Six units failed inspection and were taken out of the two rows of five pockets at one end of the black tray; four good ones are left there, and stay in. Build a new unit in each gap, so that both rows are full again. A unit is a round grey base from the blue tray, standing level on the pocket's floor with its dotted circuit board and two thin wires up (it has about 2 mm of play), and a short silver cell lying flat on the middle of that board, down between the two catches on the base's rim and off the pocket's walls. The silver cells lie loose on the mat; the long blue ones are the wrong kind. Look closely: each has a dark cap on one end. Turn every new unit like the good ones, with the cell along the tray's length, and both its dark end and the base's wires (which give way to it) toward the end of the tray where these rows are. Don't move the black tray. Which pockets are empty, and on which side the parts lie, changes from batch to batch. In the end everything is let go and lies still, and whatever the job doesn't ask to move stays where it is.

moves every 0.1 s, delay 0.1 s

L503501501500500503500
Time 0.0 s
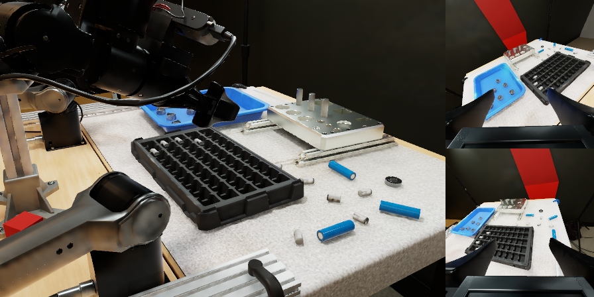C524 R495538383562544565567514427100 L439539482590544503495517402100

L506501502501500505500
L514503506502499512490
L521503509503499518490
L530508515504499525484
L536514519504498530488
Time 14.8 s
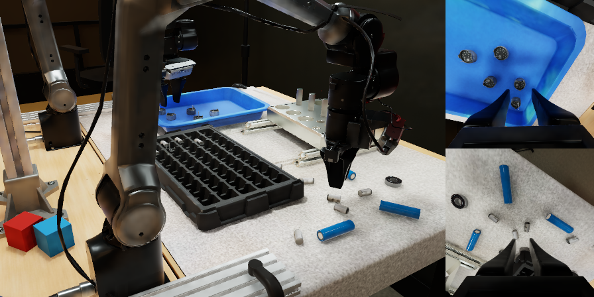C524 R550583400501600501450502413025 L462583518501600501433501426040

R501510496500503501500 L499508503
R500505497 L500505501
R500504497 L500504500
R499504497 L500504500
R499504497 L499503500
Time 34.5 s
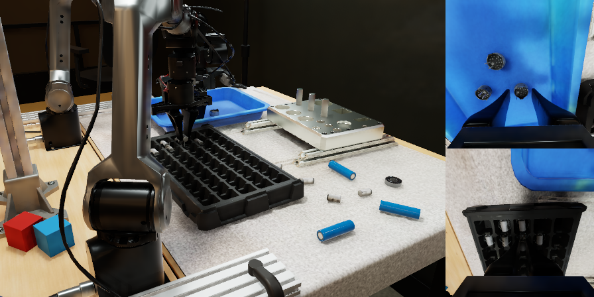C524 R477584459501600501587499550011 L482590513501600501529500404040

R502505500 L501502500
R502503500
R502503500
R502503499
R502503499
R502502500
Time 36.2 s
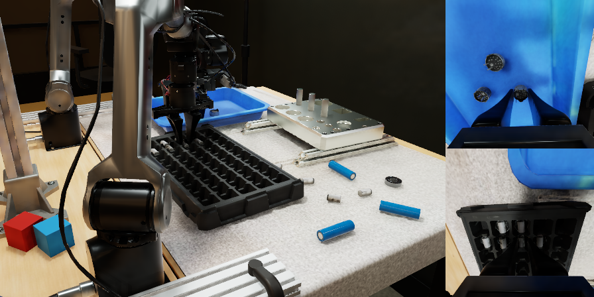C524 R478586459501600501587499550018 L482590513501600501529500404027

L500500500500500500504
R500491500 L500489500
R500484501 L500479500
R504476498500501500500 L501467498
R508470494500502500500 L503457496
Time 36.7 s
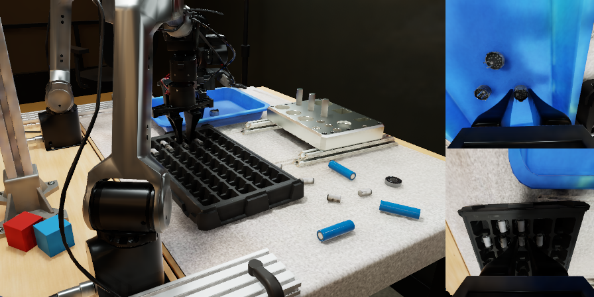C524 R478584459501600501587499550018 L482588513500600500529500404027

R522474484500506500517 L506461488501498498500
R533481475500509500517 L507471479501497498500
R549490463499514500509 L510482469500495499500
R558497453498517500500 L512488463500494499500
R564500452499520501500 L515490460500494498500
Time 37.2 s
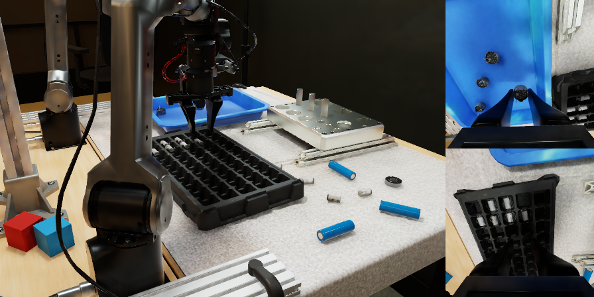C524 R493576448501600500593499536035 L484579504500600500533500405027

R567500455500521500500 L518492460500494498500
R570500459501522500500 L520492460499494498500
R572499461501522500500 L521494459499493499500
R573499459501523500500 L517495457499493500500
R573500457501523500500 L515496456499493500500
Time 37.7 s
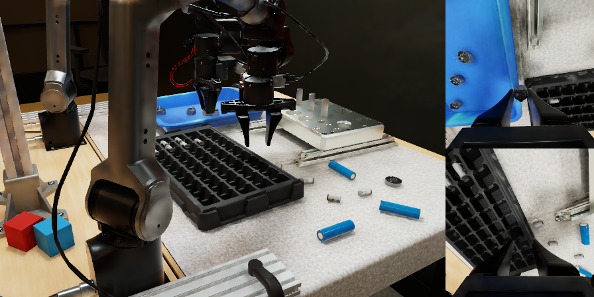C524 R524576429501600500600499503035 L492578487501600501540500408027

R567503454501523500500 L509497457499493500500
R562506451500522501500 L506498458499493499500
R547514455500518501500 L502503465499493499500
R536521462501514501500 L501506471499494499500
R521522476501508501500 L501508481499496499500
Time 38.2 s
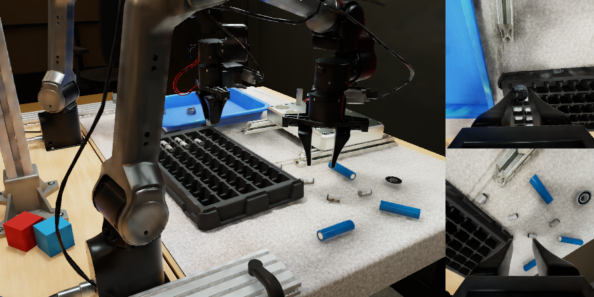C524 R548579408502600500596498473035 L494579472502600501547500412027

R510522486500504501500 L500509488
R503515496 L500505494
R500509500 L500502496
R499506502 L500500497
R498505502 L500500497
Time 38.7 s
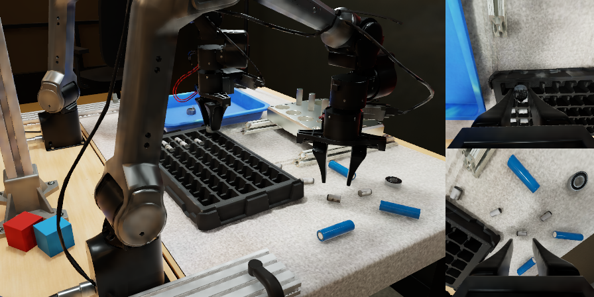C524 R551583405503600500595497469036 L494581470502600501549500413027

R498505501 L500499497
R498505501 L500499497
R498504501 L500499498
R499503501
R499501502
hold
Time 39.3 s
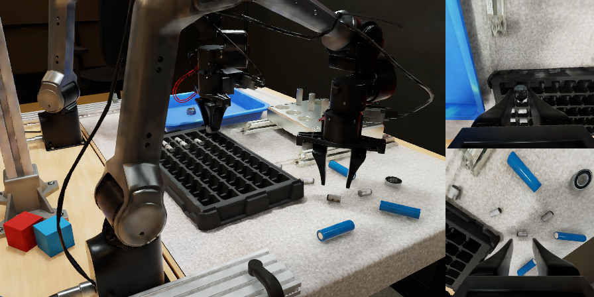C524 R550584405502600499595498469036 L494581469502600501549500413027

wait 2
R500503502 L500503498
R501507504 L501507497
R501511503 L501512497
R500514503 L500515498
R499513502 L499515499
R499512502 L500513500
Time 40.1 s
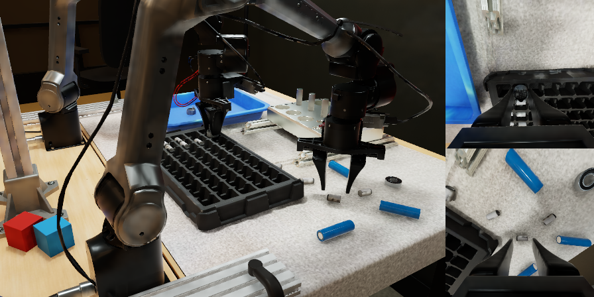C524 R551588406501600500595498470036 L494585469502600501549500413027

R499508502 L500510500
R499506502 L500507500
R499503501 L500505500
R498502501 L499503500
R498501501 L499503500
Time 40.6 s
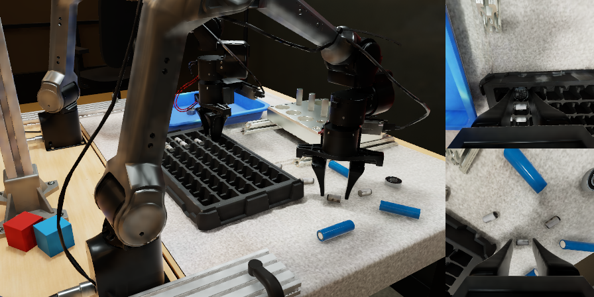C524 R551590406502600500595498470036 L494587469502600501549499413027

L499502500
L499502500
L499502500
hold
hold
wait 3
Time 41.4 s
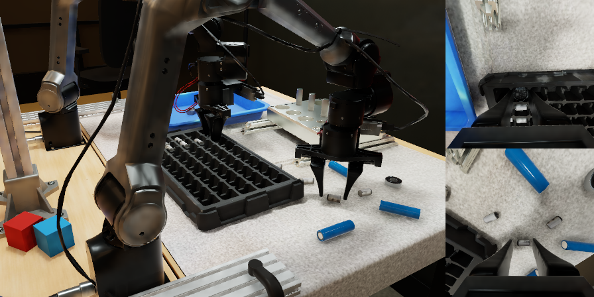C524 R550591406501600500595499470036 L494587469502600501549500413027

R500500500500500500480 L500500500500499500514
R500500500500500500480 L500500500500499500509
R500500500500500500490
R500500500500500500493
R500500500500500500493
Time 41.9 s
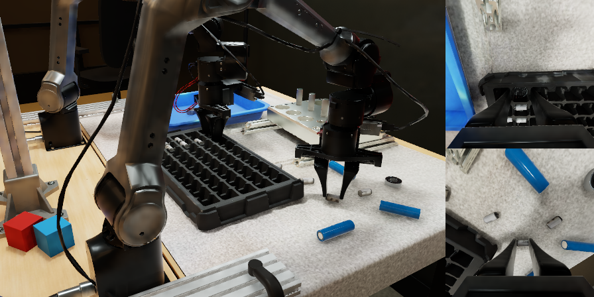C524 R550591406501600500595499470023 L494587469502600501550500413036

R500500500500500500493
hold
R500489500 L500492500
R500478499 L500483500
R497466503500501500490 L501474503
R495455507501502499490 L502465507
R484460519501506499490 L502468518500498498505
R475469529501509500490 L502474528500497498505
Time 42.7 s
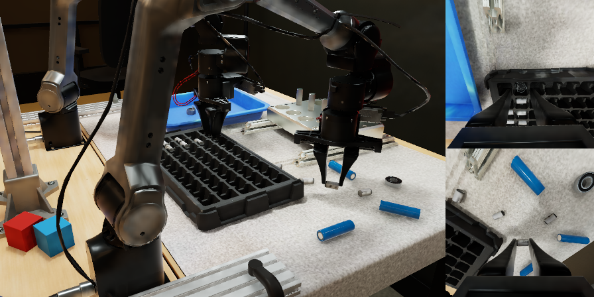C524 R549581408501600499594499467023 L493581470501600501550500414038

R463481543501513501504 L502483542500495499500
R456488551502515501500 L502488551500495499500
R456490564502517500490 L507489557501494498500
R459490572502518500490 L511490559501494498500
R459491578502520500490 L513491560501494499500
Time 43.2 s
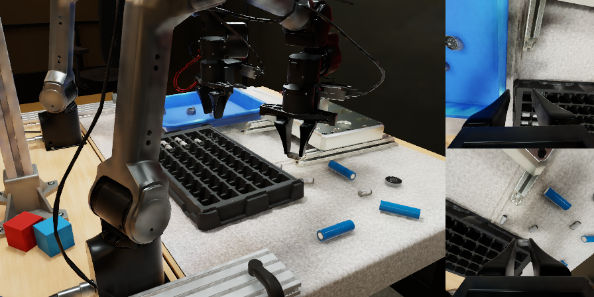C524 R532577432501600501586500450023 L495578489501600501558500419040

R457495578501521501490 L512495561501495500500
R451497571500522502504 L507496561501495500500
R446497564500522502500 L503496561501496500500
R442498548500523502490 L495498558501496500500
R440498535500523502490 L489500555501496500500
